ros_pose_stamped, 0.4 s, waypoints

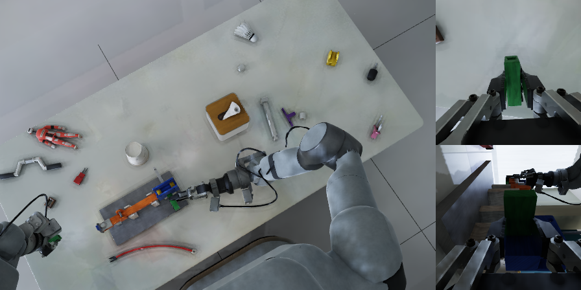R 343 53 78, 23 97 0, 1 0 100, 32. L 401 438 57, 0 0 -100, -96 -29 0, 18. Camera 143 0 1365, 21 -12 -97, -48 -88 0
right_pose: {position: {x: 0.3428, y: 0.0526, z: 0.0781}, orientation: {x: 0.083, y: 0.702, z: 0.703, w: 0.077}}
right_gripper: {position: 0.0318}
left_pose: {position: {x: 0.4012, y: 0.4383, z: 0.0570}, orientation: {x: -0.803, y: 0.596, z: 0.001, w: 0.001}}
left_gripper: {position: 0.0179}

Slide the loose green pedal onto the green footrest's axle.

right_pose: {position: {x: 0.3457, y: 0.0523, z: 0.0783}, orientation: {x: 0.083, y: 0.702, z: 0.702, w: 0.081}}
right_gripper: {position: 0.0000}
left_pose: {position: {x: 0.4282, y: 0.3399, z: 0.0822}, orientation: {x: -0.649, y: 0.761, z: -0.002, w: 0.002}}
left_gripper: {position: 0.0000}
